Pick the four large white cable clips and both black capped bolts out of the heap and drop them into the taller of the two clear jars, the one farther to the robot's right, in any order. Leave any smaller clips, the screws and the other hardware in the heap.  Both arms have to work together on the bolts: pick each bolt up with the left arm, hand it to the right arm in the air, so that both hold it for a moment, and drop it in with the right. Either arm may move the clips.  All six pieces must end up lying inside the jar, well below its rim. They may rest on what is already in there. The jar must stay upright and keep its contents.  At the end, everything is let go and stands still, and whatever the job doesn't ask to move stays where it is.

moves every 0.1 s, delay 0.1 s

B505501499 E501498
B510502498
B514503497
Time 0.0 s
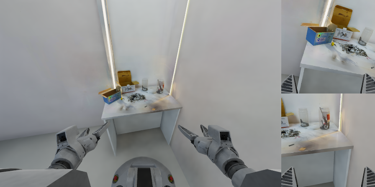C530 R572606334503538592600499497118e547563174 L438606336499537593595471513119e454562174 E500530

B518505496
B520506497
B521507496
B522507496
B522507496
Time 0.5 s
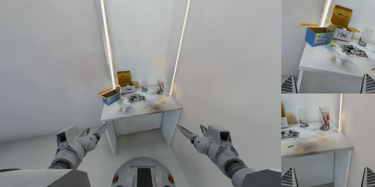C530 R572605335502538592600499498118e549561174 L439604335498537593595471514119e456561173 E500530

B522507496
B522507496
B522507496
B522507496
B522507496
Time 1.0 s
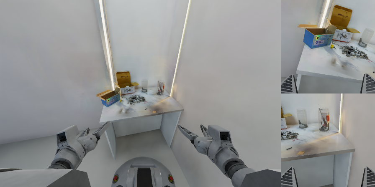C531 R572605337502538592600499498118e550562176 L439604337498537593595471514119e457561174 E500530

B522507496
B522507496
B522507496
B521506496
B521506496
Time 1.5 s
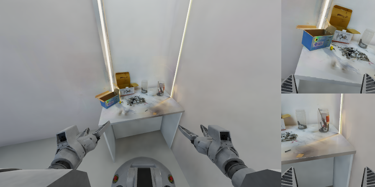C530 R570604335503538592600499497118e545560174 L437603337499537593595471513119e452560174 E500530

B521507496
B522507496
B522507496
B522507497
B522507496
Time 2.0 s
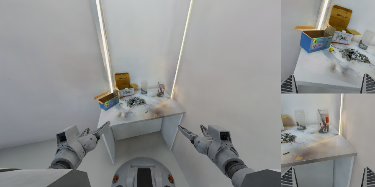C530 R573604336502538592600499498118e550561175 L439604336498537593595471514119e457560174 E500530

B522507496
B522507496
B522507496
B522507496
B521507496
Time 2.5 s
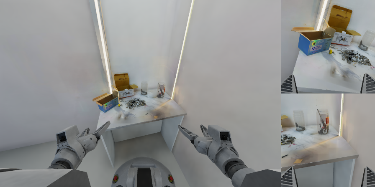C530 R572605337503538592600499498118e549561176 L439604338498537593595471513119e456561175 E500530

B521507496
B521507497
B522507496
B522507496
B522507496
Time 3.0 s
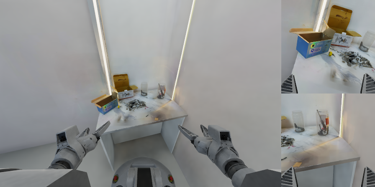C531 R571606334503538592600499498118e547563174 L437606336498537593595471513119e454562173 E500530

B522507496
B522507496
B522507496
B522507496
B521507496
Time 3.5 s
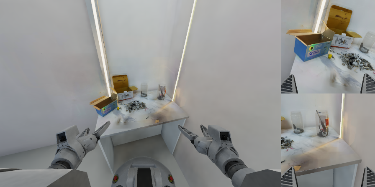C531 R572606336502538592600499498118e549562175 L439605337498537593595471514119e456562174 E500530

B521507497
B521507497
B521507496
B522507496
B522507496
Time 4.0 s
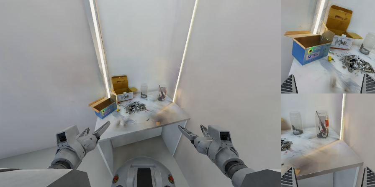C530 R573605336502538592600499499118e551561175 L440604336497537593595471514119e458561173 E500530

B522507496
B522507496
B522507496
B521507496
B521507496
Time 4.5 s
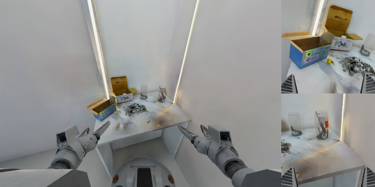C530 R575603335504538592600499497118e549560175 L441603338499537593595471512119e457559175 E500530

B521507496
B522507496
B522507496
B522507496
B522507496
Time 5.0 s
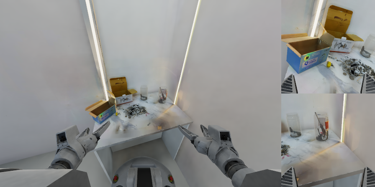C531 R570606336503538592600499498118e546562175 L437605337498537593595471513119e453561174 E500530

B522507496
B521507497
B521507497
B521507497
B521507496
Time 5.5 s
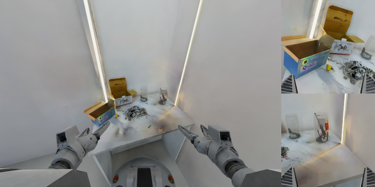C531 R570606336503538592600499497118e546563175 L437605338499537593595471513119e453562175 E500530

B522507496
B522507496
B522507496
B522507496
B522507496
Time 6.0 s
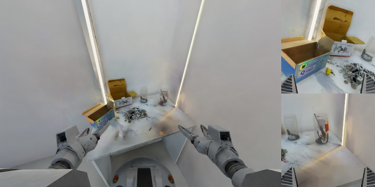C530 R576602334502538592600499498118e553559173 L443601335498537593595471514119e461558172 E500530

B522507496
B521507496
B521507496
B521507496
B521507496
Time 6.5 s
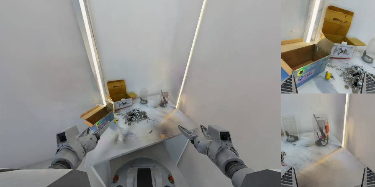C530 R573605335502538592600499498118e550562175 L440604336498537593595471514119e457561174 E500530

B522507496
B522507496
B522507496
B522507496
B522507496
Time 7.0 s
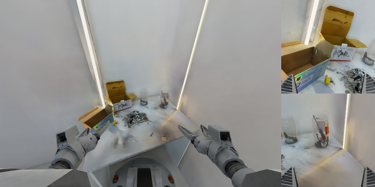C530 R572606336503538592600499498118e548562175 L439605337498537593595471513119e456562175 E500530

B521507496
B521507496
B521507496
B521507496
B522507496
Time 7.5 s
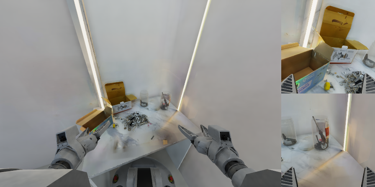C531 R572611338502538592600499498118e549567177 L439610339498537593595471513119e456567176 E500530

B522507497
B522507497
B522507496
B521507496
B521507496
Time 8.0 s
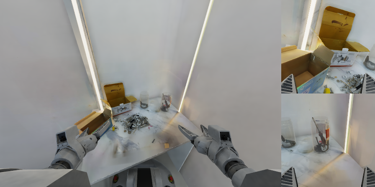C530 R574601337502538592600499498118e551557176 L441600338498537593595471513119e458557176 E500530

B521507496
B521507496
B521507496
B522507496
B522507496
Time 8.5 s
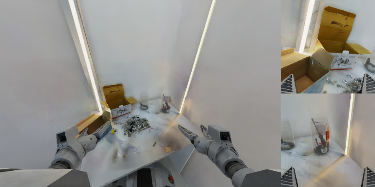C530 R572604337501538592600499500118e551561176 L438603336496537593595471515119e459560174 E500530

B522507496
B522507496
B521507497
B521508496
B521508496
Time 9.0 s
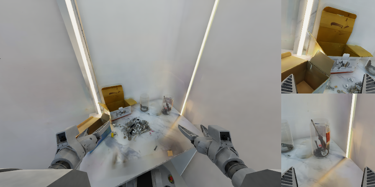C530 R572603338502538592600499498118e550560177 L439603338498537593595471514119e457559176 E500530

B521508496
B521507496
B522507496
B522507496
B522507497
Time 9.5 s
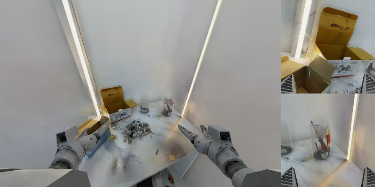C531 R574603338503538592600499497118e550560177 L441603340499537593595471513119e457559177 E500530

B522507496
B521507496
B516506497
B511505498
B507504499
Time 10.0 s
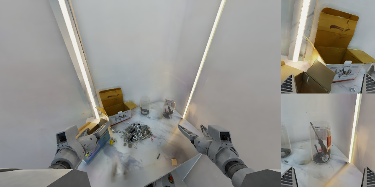C531 R570604336502538592600499499118e548560175 L436603336497537593595471514119e455560173 E500530

hold
hold
hold
hold
hold
R489502502498496499483
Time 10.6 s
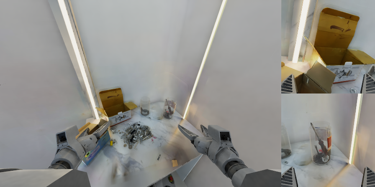C531 R570604335502538592600499499118e549562175 L437603335497537593595471514119e455560173 E500530

R478504503496491499483
R468503505495487498474
R464503506495486498484
R471501506496488498492
R471501507496488498483
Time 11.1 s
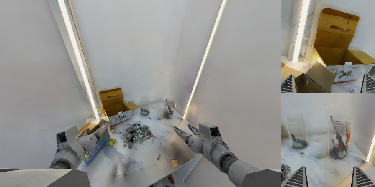C531 R557607336486546587598496518082e558571180 L437603335497537593595471514119e455560173 E500530

R465502507496486498483
R470501507497488498492
R470500507496488498484
R465502506495486498483
R470499507497488498491e526531547
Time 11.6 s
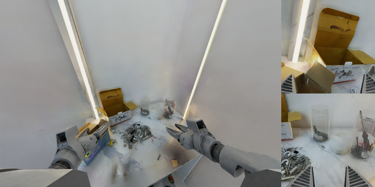C531 R541610338469555578592496539046e570586196 L437603335497537593595471514119e455560173 E500530

R471499508497488498484
R466502507496487498484
R472500507497489498491
R474503507498488498500
R485503505496493496500e565493565
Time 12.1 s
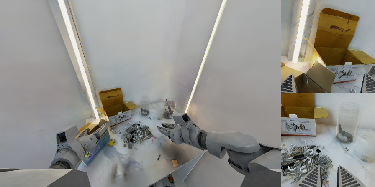C531 R525612340454559566581498558028e583596219 L437603335497537593595471514119e455560173 E500530

R483504507493492494500e573485592
R488503505493494493500e567479585
R483507506490490489500e565471612
R477511508488487486500e557461632
R478515510486485481500e548448646
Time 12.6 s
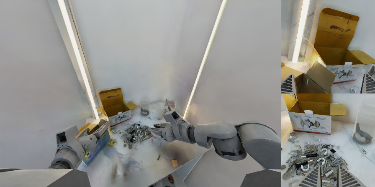C531 R512615339448565555574501568028e597593244 L437603335497537593595471514119e455560173 E500530

R485518516486485477500e532438651
R496520522486487473500e520425648
R503519528487490471500e508412640
R506519531488491470500e494403631
R507519533489492469500e477402620
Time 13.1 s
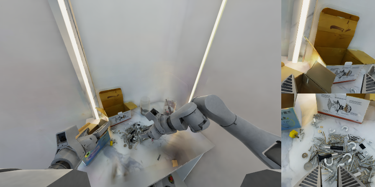C531 R498624335452583530557503582028e600577285 L437603335497537593595471514119e455560173 E500530

R506518534489492469500e459406608
R503516535491492469500e441414595
R499510535493492473500e433426576
R492501532497492480500e436443552
R486496520498493488500
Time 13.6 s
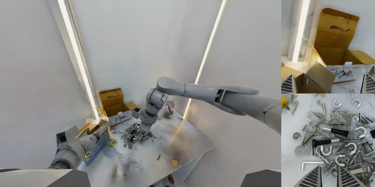C531 R497634343485598509546498589028e584553317 L437603335497537593595471514119e455560173 E500530

R490498506498496495500
R493501502498497496500
R494503501497497495500e479480509
R494503501497497495500e477476509
R493498508500498497500
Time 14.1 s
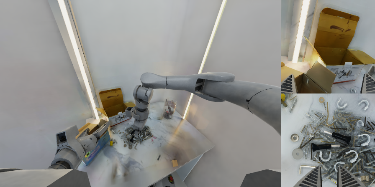C531 R493636343494600502541500591028e568544324 L437603335497537593595471514119e455560173 E500530

R494500506500498497500
R497503503498498496500e480487503
R497503502498498496500e480484503
R496498506500498497500
R497498505
